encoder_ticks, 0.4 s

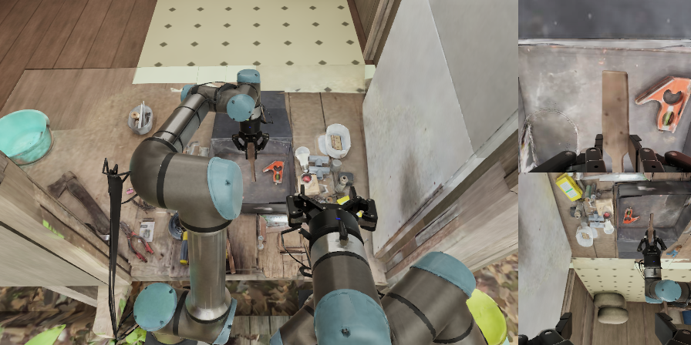R joints 129 -150 112 -102 -128 24, 146 -164 566, 86 -10 -50, 9 100 -5, 87. L joints -100 -117 -83 -88 87 -190, 544 -3 126, -31 -1 -95, 2 -100 0, 30. Camera -145 -39 1086, 54 1 -84, 0 -100 -1
3513,339,3320,888,587,2321,87,911,713,1107,1049,3035,-117,30

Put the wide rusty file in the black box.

3513,339,3320,888,587,2321,87,886,688,1000,1184,3032,-132,0
